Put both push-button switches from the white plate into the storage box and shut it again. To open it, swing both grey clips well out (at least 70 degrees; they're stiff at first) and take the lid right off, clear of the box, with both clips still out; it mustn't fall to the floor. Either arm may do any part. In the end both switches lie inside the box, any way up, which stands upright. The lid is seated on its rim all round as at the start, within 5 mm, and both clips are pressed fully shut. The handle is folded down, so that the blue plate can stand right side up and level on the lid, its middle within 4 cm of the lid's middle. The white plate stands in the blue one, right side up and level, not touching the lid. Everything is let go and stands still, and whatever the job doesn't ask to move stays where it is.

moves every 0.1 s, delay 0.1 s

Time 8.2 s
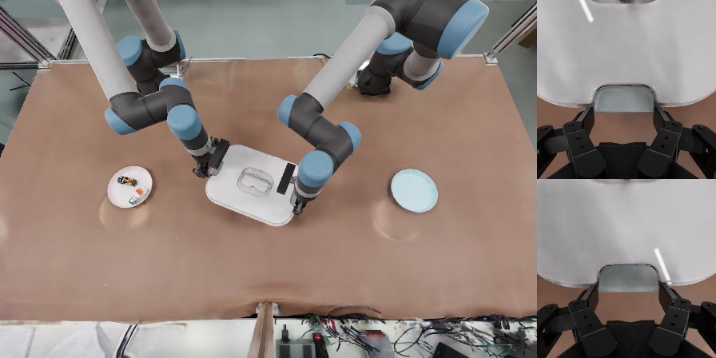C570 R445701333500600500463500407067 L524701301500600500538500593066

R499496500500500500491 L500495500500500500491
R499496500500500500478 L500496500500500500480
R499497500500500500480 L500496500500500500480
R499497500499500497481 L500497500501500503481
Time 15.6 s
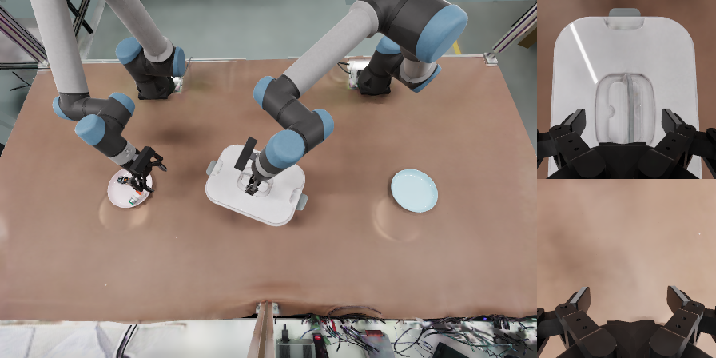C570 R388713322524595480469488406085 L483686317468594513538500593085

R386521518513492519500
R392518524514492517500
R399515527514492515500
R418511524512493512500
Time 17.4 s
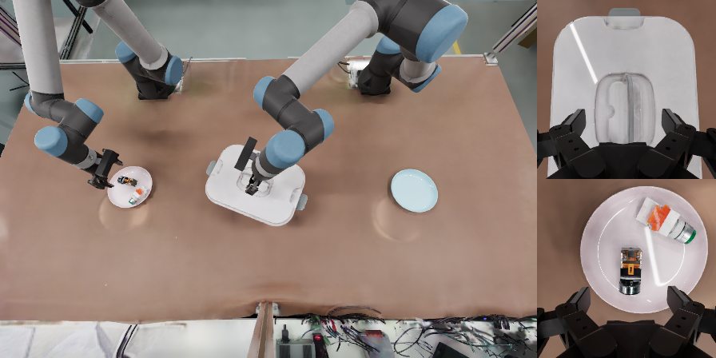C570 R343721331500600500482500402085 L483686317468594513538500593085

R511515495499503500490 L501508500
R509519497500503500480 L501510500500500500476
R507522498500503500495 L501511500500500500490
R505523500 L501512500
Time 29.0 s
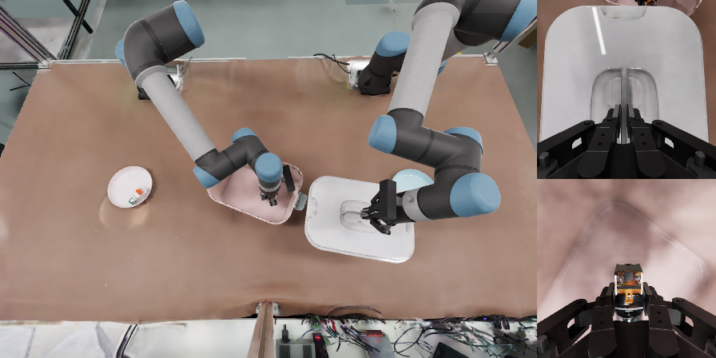C570 R497729313500600500523500403027 L568678283467594506519500598007

hold
R500503500
R499506499
R499509499501499499490
R499509500
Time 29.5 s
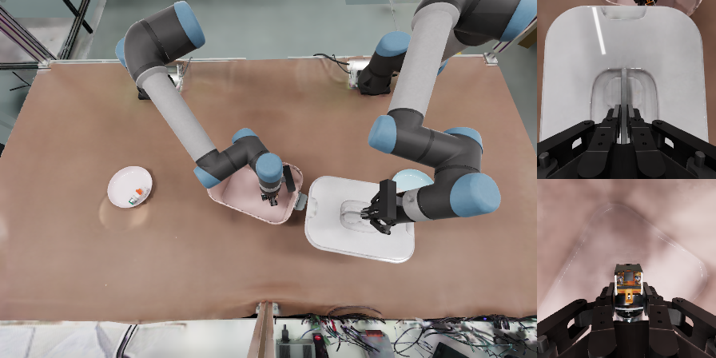C570 R498730313500600500523500403027 L568678283467594506519500598007

R498509500
R498510501
R498508501
R498506501500500500526
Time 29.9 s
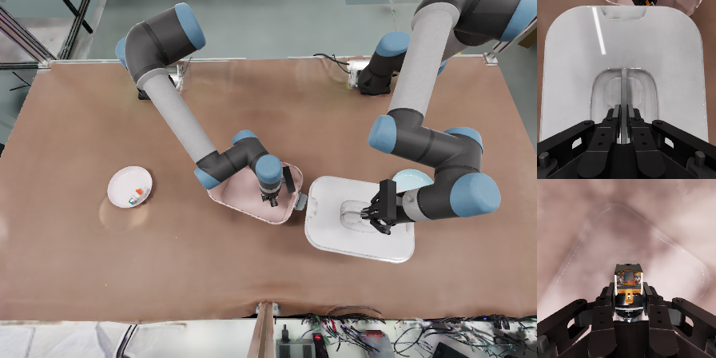C570 R498732313501600500523500403027 L568678283467594506519500598007

R498504501500500500526
R497503501500500501526
R497502501501500501526
R497496501501500501525
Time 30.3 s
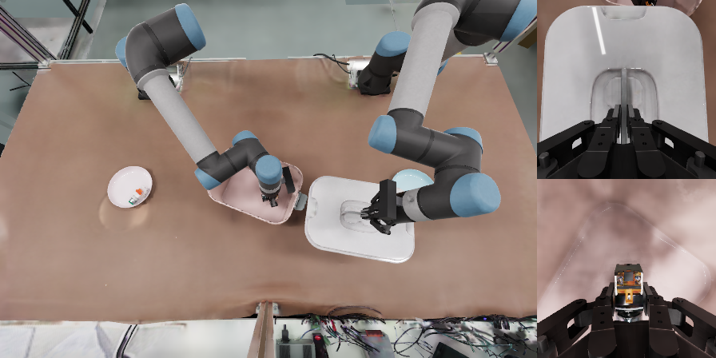C570 R498733313501600500523500403035 L568678283467594506519500598007

R498491501501500500510
R499485500
R499480499
R500481499
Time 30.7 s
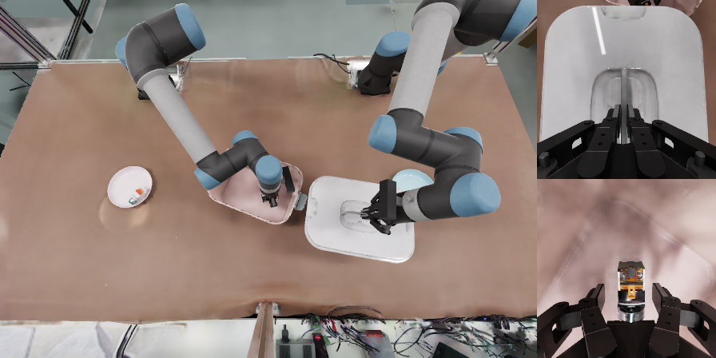C570 R498732313500600501523501403053 L568678283467594506519500598007

R500484499
R500487498
R501490498
R501491498
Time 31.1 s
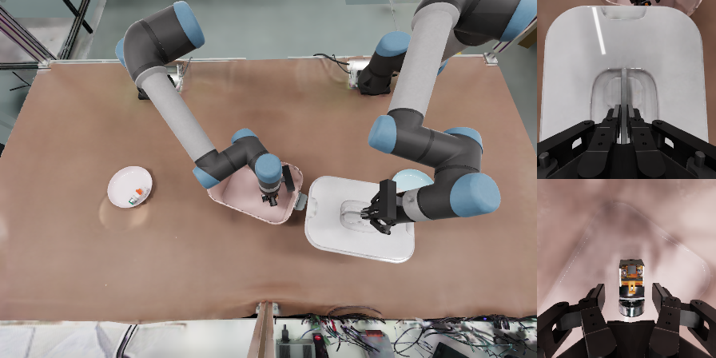C570 R497730314500600501523501403053 L568678283467594506519500598007

R501492498
R501493498
R500495499
R500497499
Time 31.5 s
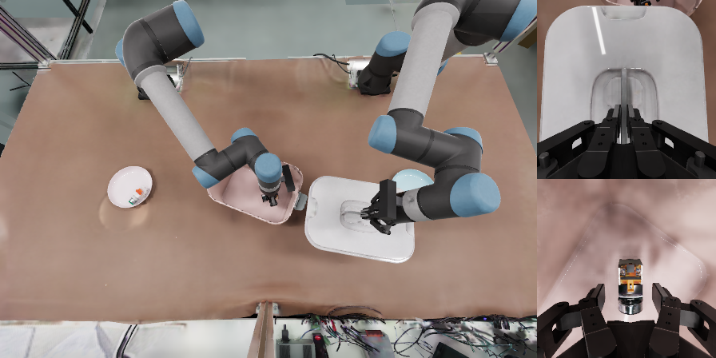C570 R498728313500600501523501403053 L568678283467594506519500598007

hold
hold
hold
hold
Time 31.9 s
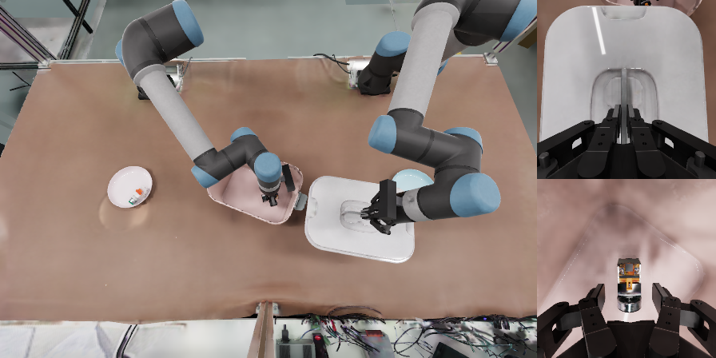C570 R498727313501600501523500403053 L568678283467594506519500598007

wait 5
R493490501
R476460504
R451422510
R425387520
R434402519
R423395529500500501500
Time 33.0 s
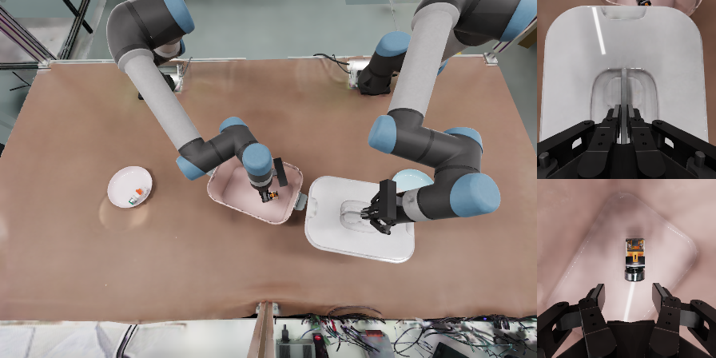C570 R486708315501600501523500403053 L568678283467594506519500598007

R424402535
R440426530
R450441527
R467463519
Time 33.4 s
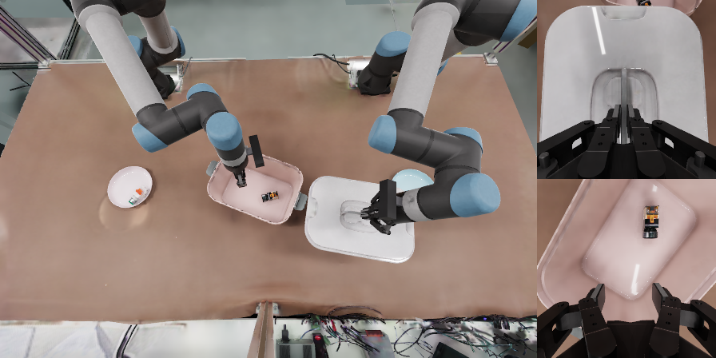C570 R471689321500600501523500403053 L568678283467594506519500598007

R480478512
R488488507
R494494504
R496497503
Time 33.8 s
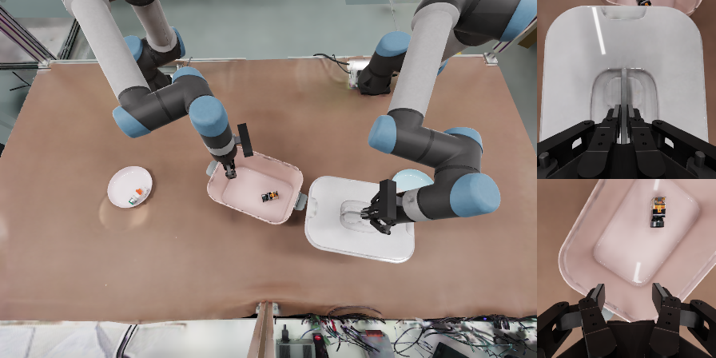C570 R466682325500600501523500403053 L568678283467594506519500598007

R497499502
R498500501
hold
hold
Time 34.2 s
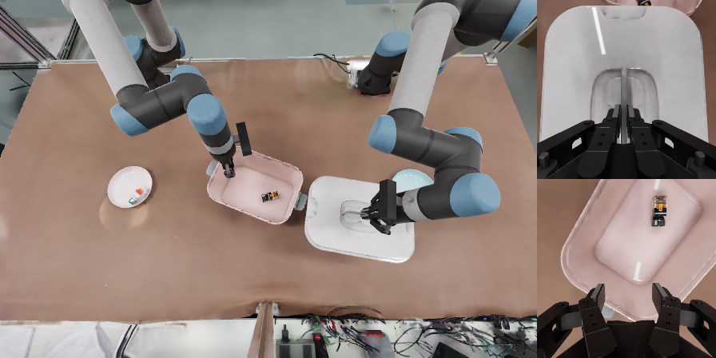C570 R465682325500600501523501403053 L568678283467594506519500598007

hold
R499501499500502500500
R494503496500505500500
R487506492500510500500
R477510487499517500500
R467514482499524500500
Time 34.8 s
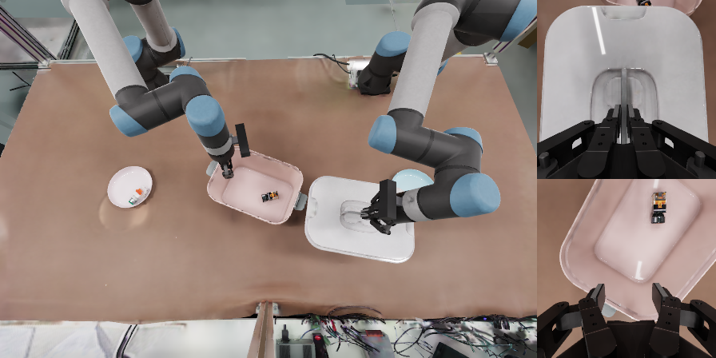C570 R463683324500600501520501402053 L568678283467594506519500598007

R457518478499530500500
R447521475500537500500
R438525473500543500500
R429528472500548500500
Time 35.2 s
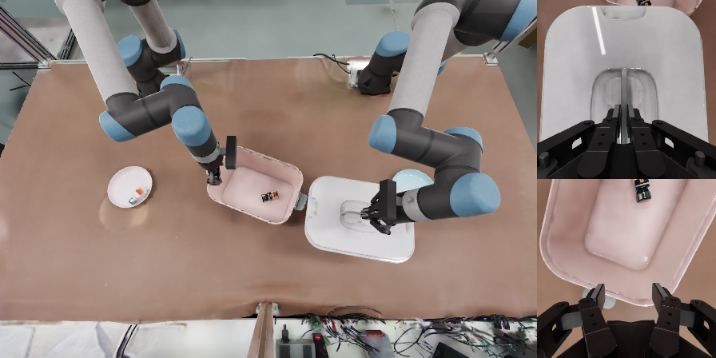C570 R453687320500600501497501400053 L568678283467594506519500598007

R422530473499553500500
R416532475499556500500
R411534478499559500500
R407535481499562500500
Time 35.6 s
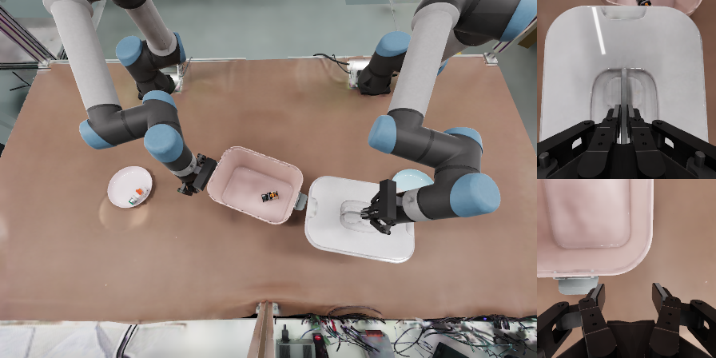C570 R435694313500600501456500410053 L568678283467594506519500598007

R405535485500563500500
R403535490500565500500
R404535495500565500500
R406534500499564500500
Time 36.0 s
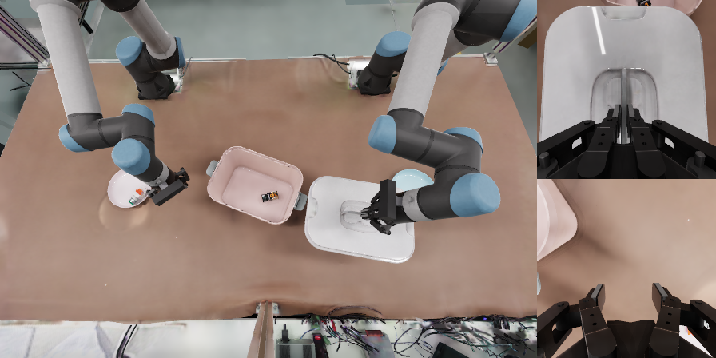C570 R412702309500600501417500445053 L568678283467594506519500598007

R409533505499563500500
R413532509499561500500
R418530512499559500500
R424528515499555500500
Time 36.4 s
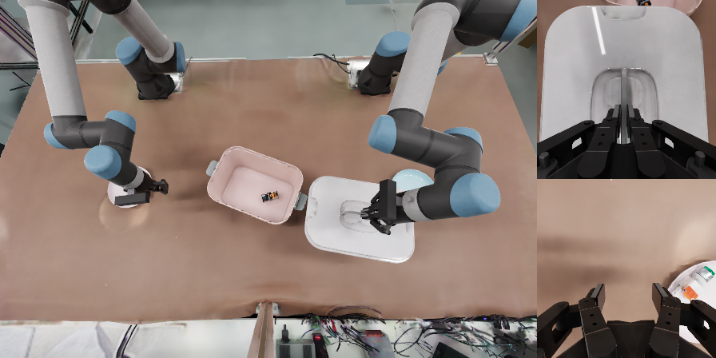C570 R390710310500600501400500494053 L568678283467594506519500598007

R431525516499551500500
R439522517499546500500
R447519516500541500500
R456516515500535500500
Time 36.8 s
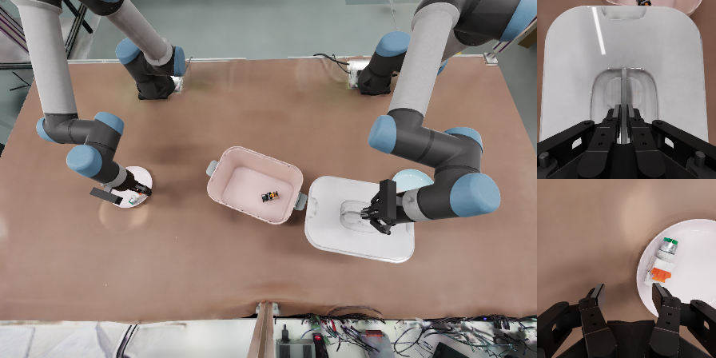C570 R373717314500600500407500537053 L568678283467594506519500598007

R466513512500528500500
R476509509500520500500
R485506505499513500500
R491503502499507500500
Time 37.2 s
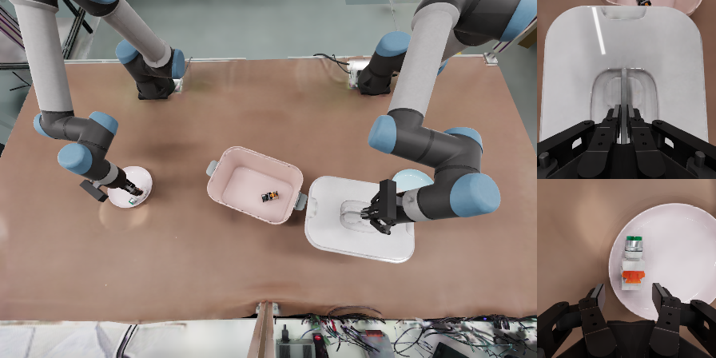C570 R364720317500600501419499559053 L568678283467594506519500598007

R496501500499504500500
R498500499
hold
hold
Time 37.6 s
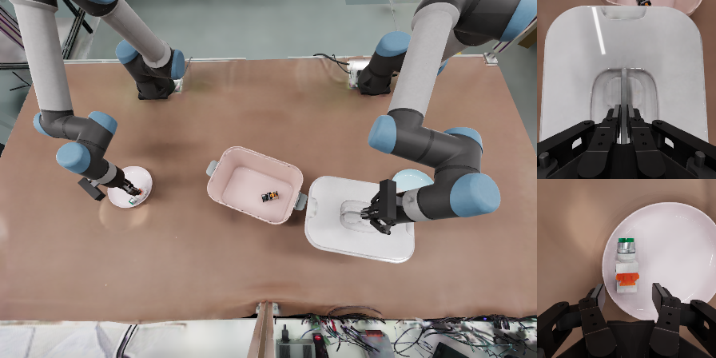C570 R362721318500600500422500562053 L568678283467594506519500598007

hold
hold
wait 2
R499505497500498499491
R497509495500497499491
